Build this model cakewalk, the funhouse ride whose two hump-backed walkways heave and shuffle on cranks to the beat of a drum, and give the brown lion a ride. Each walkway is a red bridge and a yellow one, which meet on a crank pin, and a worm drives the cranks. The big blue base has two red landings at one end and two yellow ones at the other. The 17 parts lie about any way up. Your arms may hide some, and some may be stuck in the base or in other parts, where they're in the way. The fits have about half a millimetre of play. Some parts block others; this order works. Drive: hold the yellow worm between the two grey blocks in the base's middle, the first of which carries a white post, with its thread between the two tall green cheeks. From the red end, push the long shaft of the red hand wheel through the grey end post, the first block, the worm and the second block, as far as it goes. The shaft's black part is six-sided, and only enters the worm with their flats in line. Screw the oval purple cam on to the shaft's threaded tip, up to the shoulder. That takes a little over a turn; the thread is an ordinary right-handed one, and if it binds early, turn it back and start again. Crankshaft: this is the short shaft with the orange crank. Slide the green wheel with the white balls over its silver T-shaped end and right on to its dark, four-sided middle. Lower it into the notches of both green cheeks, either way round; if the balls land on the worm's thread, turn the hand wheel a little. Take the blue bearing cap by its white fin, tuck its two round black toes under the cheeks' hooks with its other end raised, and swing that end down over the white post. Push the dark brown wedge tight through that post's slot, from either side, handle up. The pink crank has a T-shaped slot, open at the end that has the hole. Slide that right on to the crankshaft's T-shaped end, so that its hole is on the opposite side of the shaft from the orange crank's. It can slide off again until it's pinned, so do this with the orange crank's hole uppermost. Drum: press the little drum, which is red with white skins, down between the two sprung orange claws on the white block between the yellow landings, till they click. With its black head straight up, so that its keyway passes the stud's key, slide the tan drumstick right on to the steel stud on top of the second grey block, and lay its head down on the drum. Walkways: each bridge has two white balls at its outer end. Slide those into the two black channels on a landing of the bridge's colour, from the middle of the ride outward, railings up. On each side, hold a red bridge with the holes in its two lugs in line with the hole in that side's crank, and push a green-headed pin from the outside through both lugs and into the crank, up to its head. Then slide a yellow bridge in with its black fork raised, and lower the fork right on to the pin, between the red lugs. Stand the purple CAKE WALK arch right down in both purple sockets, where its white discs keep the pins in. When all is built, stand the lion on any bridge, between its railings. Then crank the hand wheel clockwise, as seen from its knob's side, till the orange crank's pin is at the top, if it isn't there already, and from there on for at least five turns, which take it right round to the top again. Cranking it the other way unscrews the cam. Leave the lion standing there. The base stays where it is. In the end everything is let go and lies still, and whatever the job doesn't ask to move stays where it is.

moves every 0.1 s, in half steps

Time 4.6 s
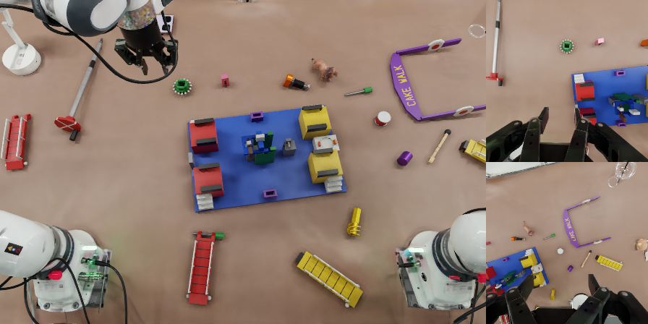C569 R636629405495600497599504484085e637591293 L448674373497600499600503502042e380589278

L562534464499494496494
L567536465499492496495
L576544461499492496495
L561534468499494496500
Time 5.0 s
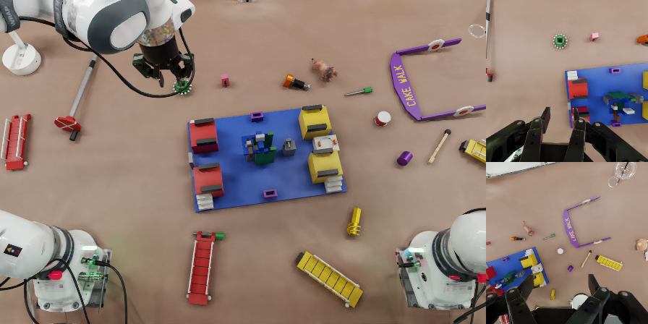C569 R636629405495600497599504484085e637591293 L457680369498600499600502504037e382590279

L565536465499494496495
L567538465500494498495
L574542462500492498495
L559532469500494498500
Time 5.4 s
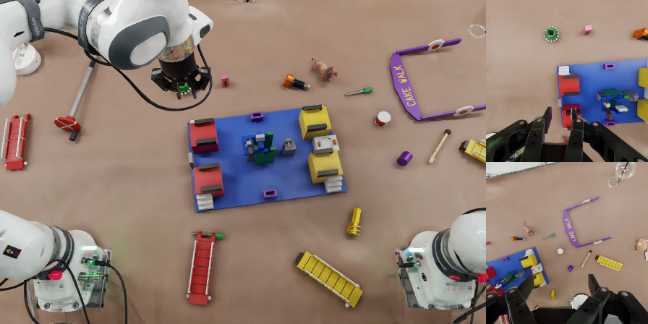C569 R636629405495600497599504484085e637591293 L466685364499600498600502505032e384590281

L560536470
L562538470502494500500
L571542466502492500500
L556532475502494500500
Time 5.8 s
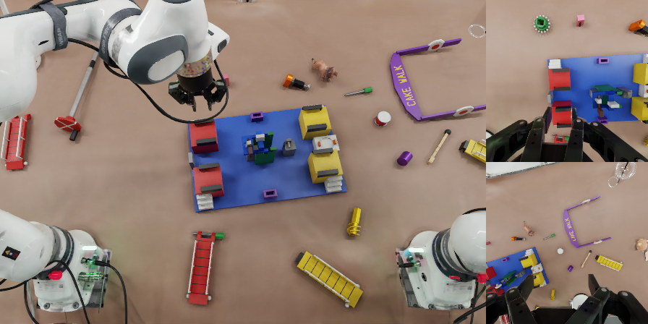C569 R636629405495600497599504484085e637591293 L475691358500600497600500508032e387591285

L558534475504496501495
L561536478504496501495
L571540475504494501500
L557530481
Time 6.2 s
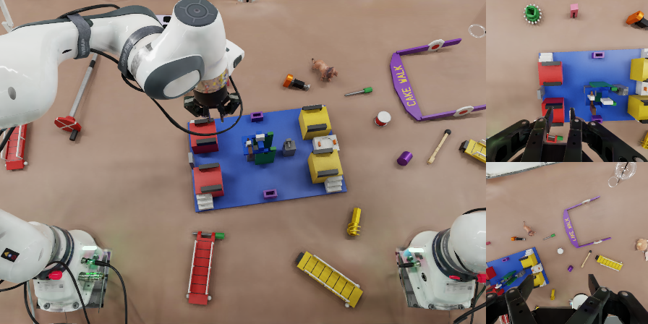C569 R636629405495600497599504484085e637591293 L483697353500600498600500510027e390592288

L563530480
L570532481504496501500
L575534478504496501500
L566528482
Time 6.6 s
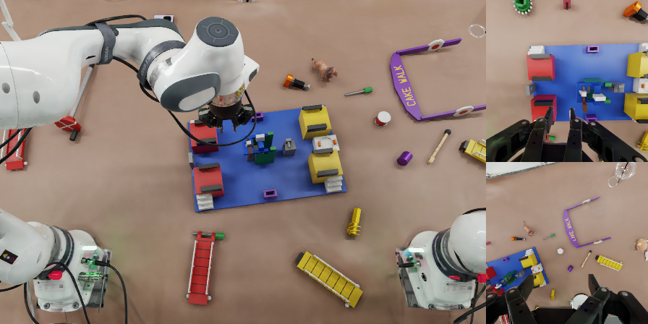C569 R636629405495600497599504484085e637591293 L491703349500600498599500511027e393594293

L560526485502496502500
L553520490
L550516493
L546514493
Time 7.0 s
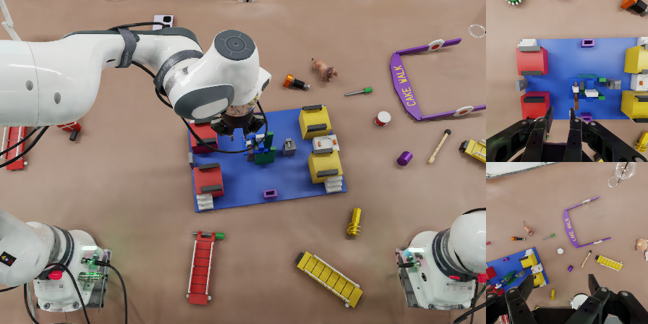C569 R636629405495600497599504484085e637591293 L497707346500600498599501512027e397596297

L542510494504496499500
L536508497
L532506498
L528506499
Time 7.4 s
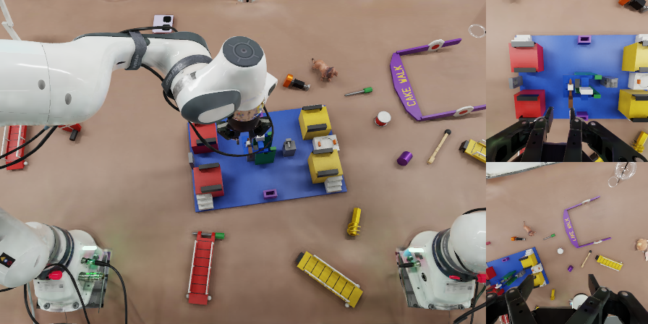C569 R636629405495600497599504484085e637591293 L501709344500600498599500513027e399597298

L528504499
L530506498
L527502501
L521500502
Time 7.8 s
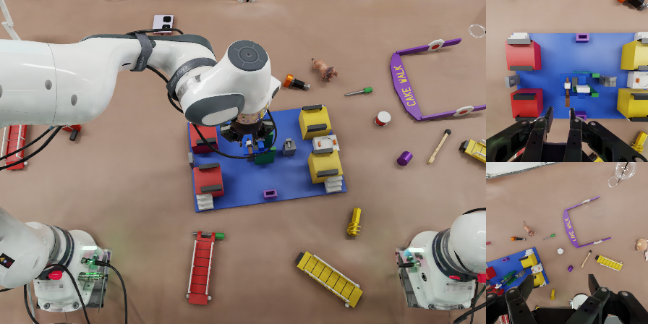C569 R636629405495600497599504484085e637591293 L503710343500600498599500513027e400598299

L517498505
L515496505
L513496506
L513496506
L513496506
L513496506
L513496506
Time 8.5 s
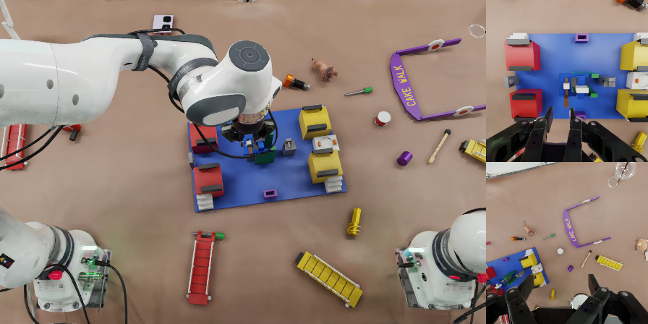C569 R636629405495600497599504484085e637591293 L503710344500600499599500513027e401598300

L513496504
L508498500
L504500499
hold
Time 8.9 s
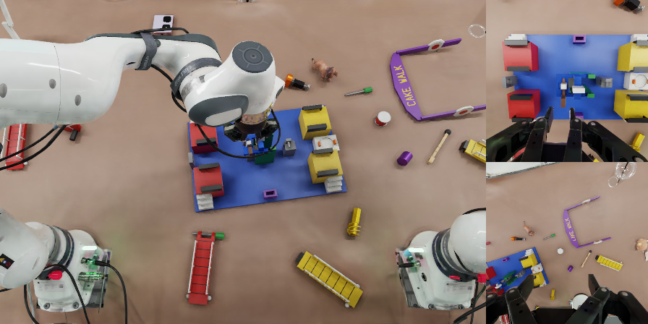C569 R636629405495600497599504484085e637591293 L505710344500600500599500514027e401599300

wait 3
L500522498
L497544496
L499560496498502502500
L499566496
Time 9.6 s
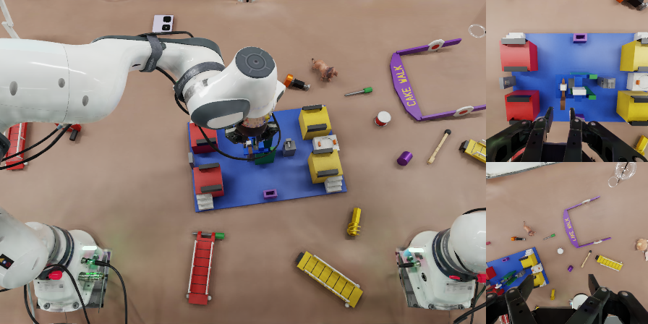C569 R636629405495600497599504484085e637591293 L505714343499600500599501513027e403600302

L497550496
L494540499
L492530501
L491520504
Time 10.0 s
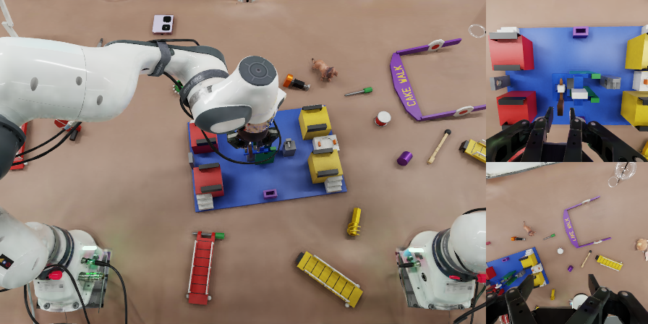C569 R636629405495600497599504484085e637591293 L506721343499600498599502513027e405602306

L490520502
L488522502
L488524500
L488524500
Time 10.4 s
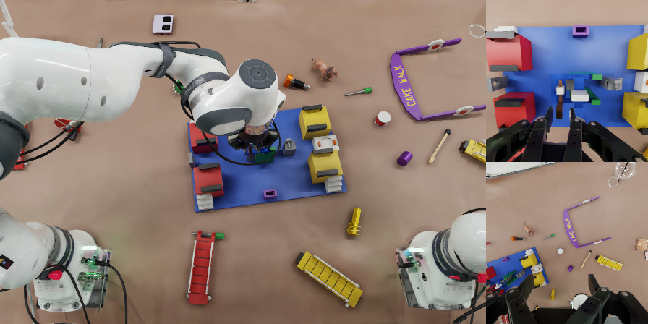C569 R636629405495600497599504484085e637591293 L506723343499600498599501513027e406603306

L488526500
L488526500
L486524503
L486524503
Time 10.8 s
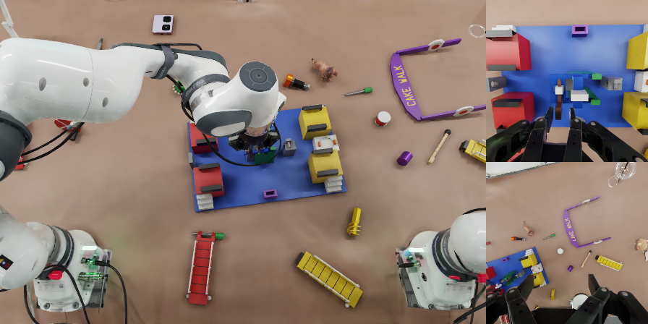C569 R636629405495600497599504484085e637591293 L507724343499600499599501513027e406603307

L484524503
L484524503
L484524503
L484524503
L484524503
L484524503
L483520505
L487510507
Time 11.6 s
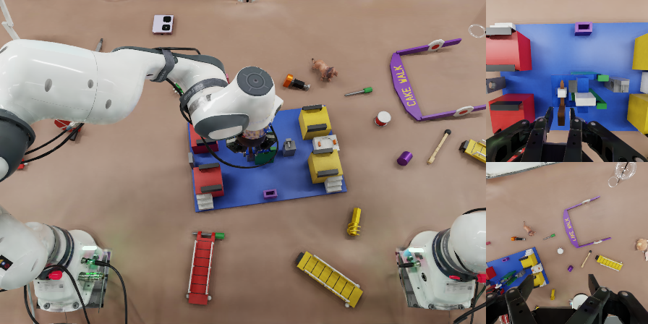C569 R636629405495600497599504484085e637591293 L504728343499600499599502513027e407604307

L498494502
L506484499
L507480497
L507480497
L506480497
L506480497
L506480497
L506480497
L504480497
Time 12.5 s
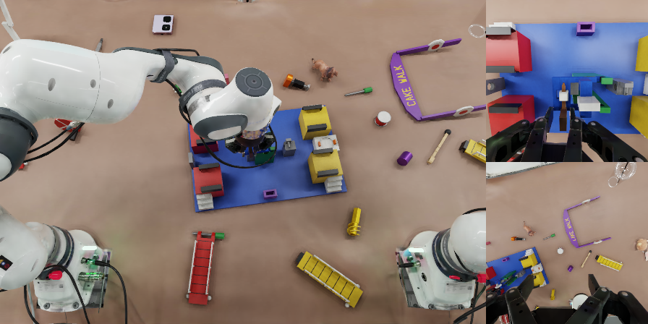C569 R636629405495600497599504484085e637591293 L504729344499600499599501513027e407604308

L504480497502502500473
L504480497502502500473
L504480497502502500473
L504480497502500500487
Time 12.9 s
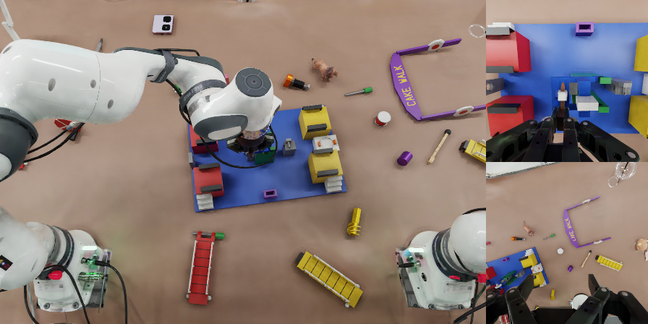C569 R636629405495600497599504484085e637591293 L504729344499600499599501513009e407604307

L502480498502500500491
L500480498502500500491
L500480498502500500491
L500480498
L500480498
L500480498
L500480498
L500480498
L500480498
L500482498
L500482498
L500482498
L500482498
L500482498
L500482498
L500482498
L500482498
L500482498
L500482498
L500482498
L501486494
L502488489
L503490485
L505494481500496500491
L506496477
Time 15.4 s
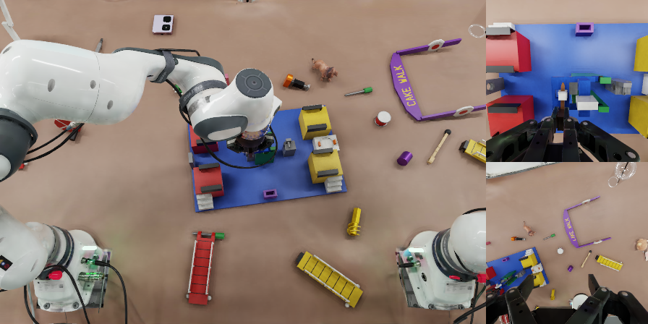C569 R636629405495600497599504484085e637591293 L504729343499600499599501514009e407604307

L505498473
L505498475
L504500477
L503502483
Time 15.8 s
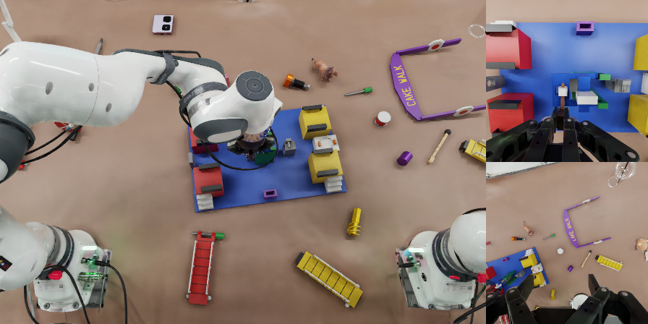C569 R636629405495600497599504484085e637591293 L505728342499600500599501514009e407603306

L503504485
L503504485
L503504485
L503504485
L503504485
L503504485
L503504485
L503504485
L503504485
L503504485
L503504485
L503504485
L504504479504498501491
L505506473509498502491
L506504466509498502491
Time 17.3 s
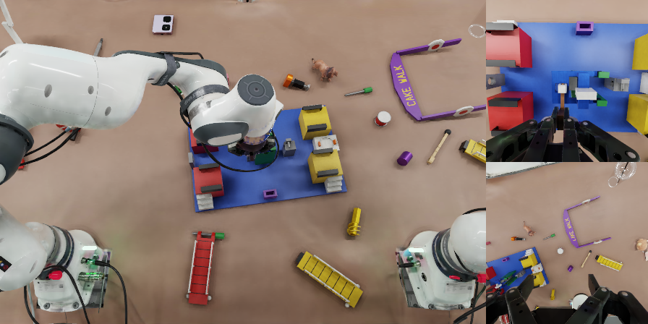C569 R636629405495600497599504484085e637591293 L505727340499600503599501516009e407603305

L504508467507498503491
L502520477
L497534486
L491552494
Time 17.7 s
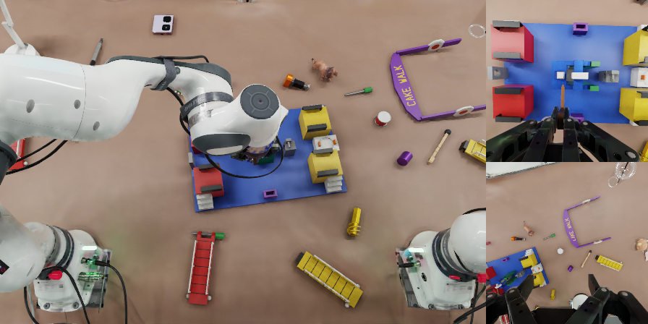C569 R636629405495600497599504484085e637591293 L507721336500600508599499516009e405600300

L490562492495500505491
L492564487495502505491
L493562487495502505491
L494560491495502505491
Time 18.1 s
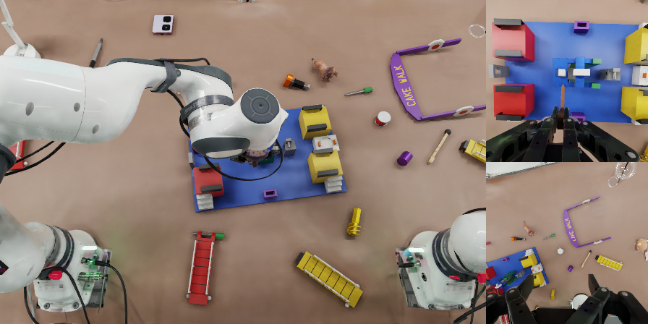C569 R636629405495600497599504484085e637591293 L507721334499600508599500516009e405600299

L493558495493500503491
L492558500493500503491
L492558500493500503491
L492558500493500503491
L492558500493500503491
L492558500493500503491
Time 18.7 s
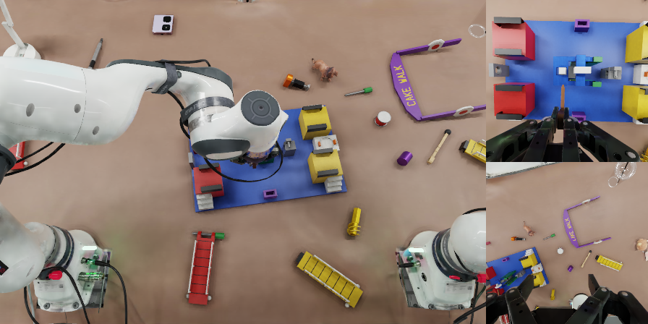C569 R636629405495600497599504484085e637591293 L506722333498600508599500516009e406600299

L494554503494500503491
L501546504
L507534505
L509524504
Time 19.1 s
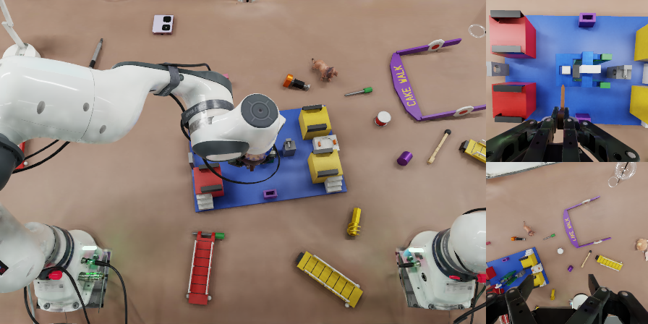C569 R636629405495600497599504484085e637591293 L505727333497600506599502516009e407601301

L509516504
L509514506
L509514506
L509514506
L509514506
L509514506
L509514504
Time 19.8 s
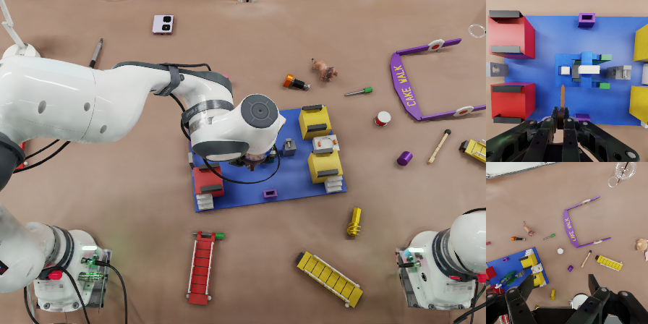C569 R636629405495600497599504484085e637591293 L505727333497600506599502516009e407601301

L507514503
L507514503
L506514501
L506514501
L504514501
L504514499
L504514499
L504514499
L504514499
L504514499
L504514499
L504514499
R476514490500490498495 L502488500
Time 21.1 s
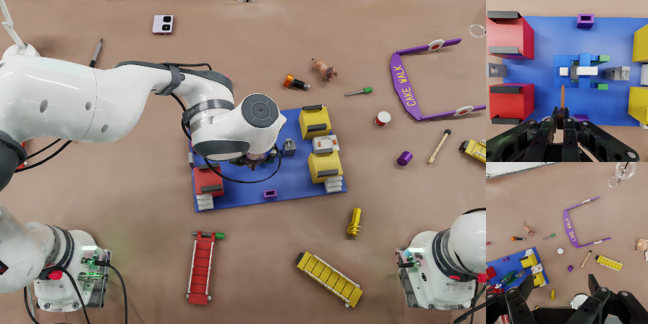C569 R636629405495600497599504484085e636591293 L506727334498600507599501516009e407601301

R452528481498480498495 L502464500
R429542471497470496495 L502438500
R444536472499476496500 L501440496
R445536466501474496495 L474438501
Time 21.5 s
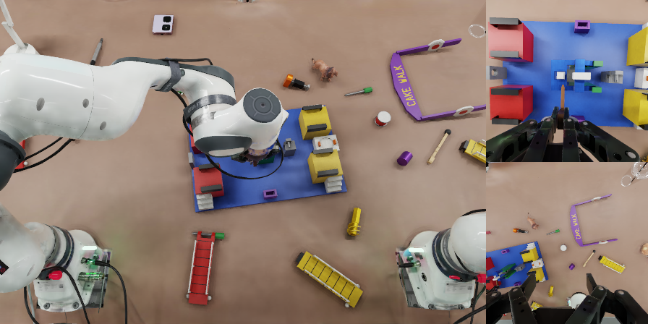C569 R627634404496600493600504495080e635591293 L507723336498600508599500517009e406601301

R448534459503472493495 L449442508
R440538452503468493495 L427442514494502503491
R456530459503474493500 L432452507496502503491
R455532458503474493495 L420462507
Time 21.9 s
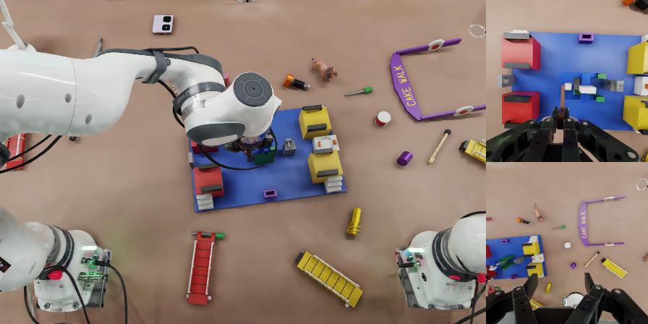C569 R617640400497600492600503508075e634590289 L502719341498600508598501517009e402599299

R453536458503472493495 L410470507
R445542457502468491495 L399474513
R461532465504474491500 L416476508
R456532463504474491495 L415476514
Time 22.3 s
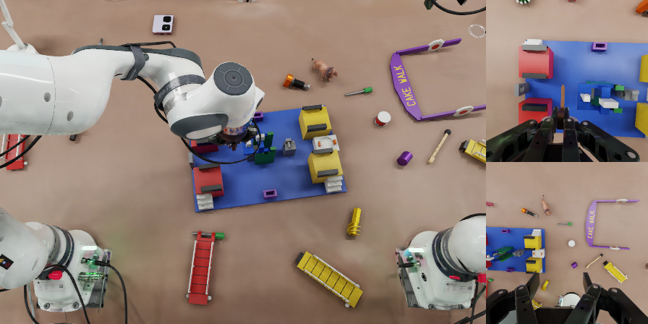C569 R607645396500600490598502521071e633590287 L491718346496600507598503517009e398596296

R454534462505470493495 L415478514
R445538457503466493495 L406480520
R461530465503474493500 L425480512
R459530465505474493495 L421482513500502498491
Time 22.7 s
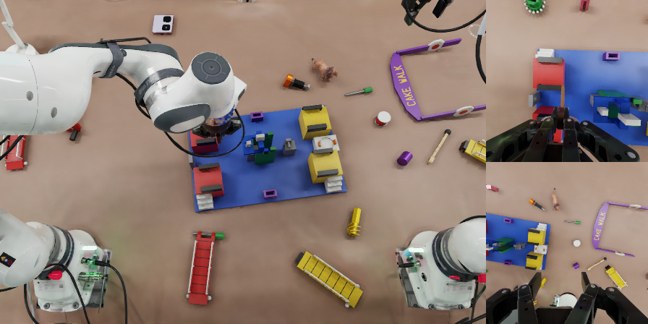C569 R598651391502599489594501534066e631590285 L481718352496600507598503517009e393594293

R457532465505472493495 L419482513
R446538461505466493495 L410484519
R463528466505474493500 L427484510
R461530467505474493495 L423486512
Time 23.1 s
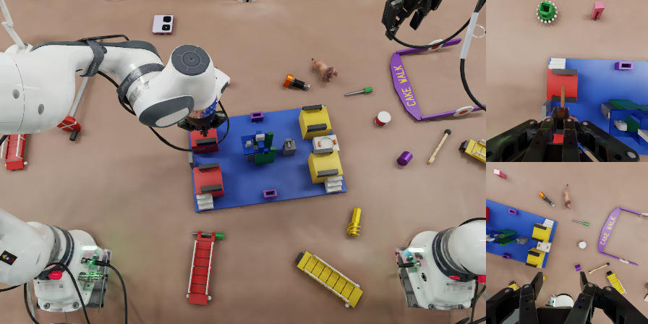C569 R589657387505599489589500546061e630590284 L471719357495600507598504517009e390593291

R457532465505472493495 L421488513
R448536463505466493495 L412490519
R462528471505474493500 L431488511
R460530471503472493495 L427492512
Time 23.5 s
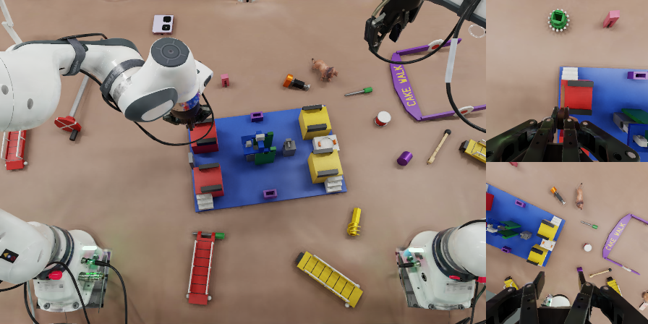C569 R580662383508599489582499557056e629590283 L460720363495600507598504517009e388592290

R456532472503470493495 L427494514500502498491
R444540472503466493495 L418500518
R458532481503474495500 L435496510
R452536483503474495495 L431500513
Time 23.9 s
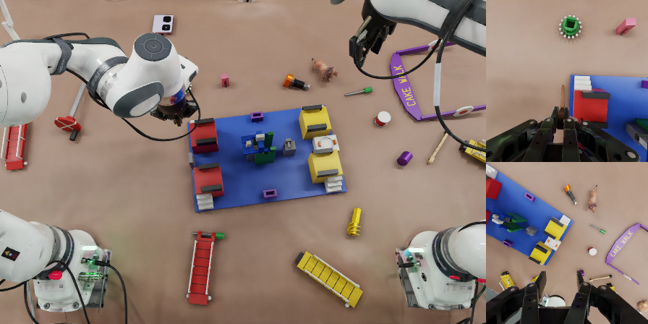C569 R571666378511599490574499568051e628590283 L451723367494600507598505517009e386592290

R448540483501470494495 L428504516
R437546481501466494495 L419510521
R451538489501474494500 L433504513
R449540487501474494495 L434512515
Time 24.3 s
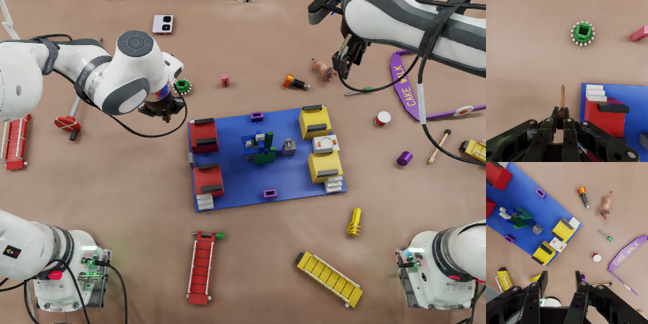C569 R562672374514599491564498577046e626590285 L441726372495600507598504518009e384592291

R445540488501470496495 L436520516
R434544484501466496495 L429530522
R449534489503474495500 L444524515
R446538486501472494495 L446536516502504500491
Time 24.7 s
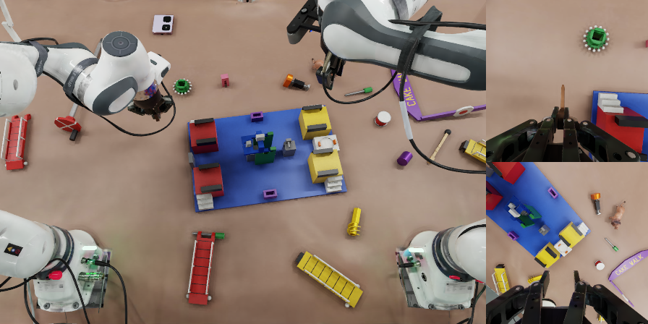C569 R554677370516598492553498585041e623591288 L432731376495600507598503518009e384592294

R442538486501470494495 L450548517502506500491
R432544484501466496495 L445558521502506500491
R444532492501474496500 L456546514
R439534491501472496500 L460552514
